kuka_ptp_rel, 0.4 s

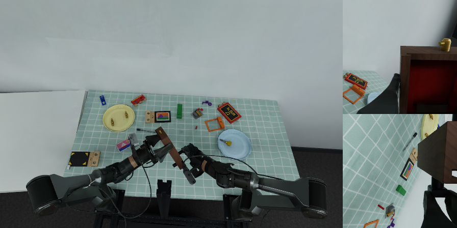R joints 73 63 -36 -59 30 -27, 179 -37 218, 60 55 -58, 35 47 81, 17. L joints -51 60 -11 4 -59 -38, 181 55 303, 56 -79 23, -75 -38 54, 86. Camera -141 30 1025, 53 1 -85, 6 -100 3

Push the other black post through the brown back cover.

R: PTP_REL {A1 1.78, A2 0.95, A3 -0.05, A4 -1.79, A5 0.51, A6 3.53}
R: GRIP(3.4)
L: GRIP(73.9)
